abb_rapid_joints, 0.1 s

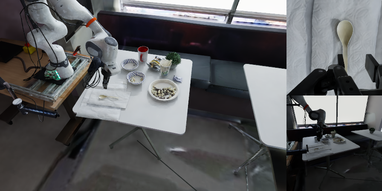R joints -23 7 13 -137 -10 131 -17, 431 -96 127, -22 -6 -97, -27 96 0, 35. Camera 955 -817 977, -23 63 -74, 94 34 0
MoveAbsJ [-23.4,6.5,13.4,-137.1,-9.8,131.4,-16.9], vmax, fine, tool0;
g_MoveTo 35.2;

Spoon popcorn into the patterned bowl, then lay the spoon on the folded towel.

Stop;
